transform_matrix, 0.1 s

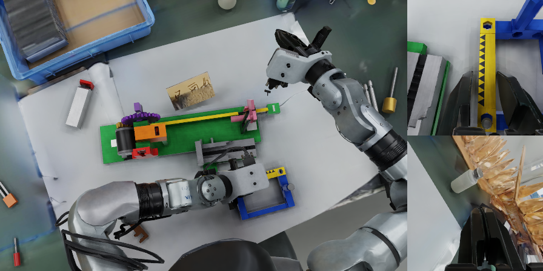R 407 -225 169, 90 23 -36, 43 -49 76, 0. L 171 -112 16, -1 -69 -72, -100 3 -1, 25. Camera 155 4 824, 17 -5 -98, -30 -95 0
right matrix: -0.002 0.428 0.904 0.407 0.842 -0.486 0.233 -0.225 0.539 0.762 -0.360 0.169; gripper: 0.000
left matrix: -0.035 -0.999 -0.014 0.171 -0.720 0.035 -0.693 -0.112 0.693 -0.014 -0.720 0.016; gripper: 0.025

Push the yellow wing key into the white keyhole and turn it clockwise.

right matrix: -0.002 0.428 0.904 0.407 0.843 -0.486 0.232 -0.225 0.538 0.762 -0.360 0.169
left matrix: -0.043 -0.999 -0.015 0.170 -0.693 0.040 -0.720 -0.119 0.719 -0.021 -0.694 0.043; gripper: 0.036
